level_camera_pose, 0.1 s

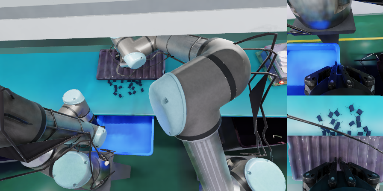R -150 840 552, 1 99 15, -100 0 4, 12. L -330 938 173, 5 94 -35, -100 7 5, 5. Camera 867, -9 92 39, 100 9 0
R463710388501599515400500504012 L417735293505594465400507505005

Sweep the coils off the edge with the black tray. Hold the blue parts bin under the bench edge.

R462709382501599515400500504000 L418735293505594465400507505000
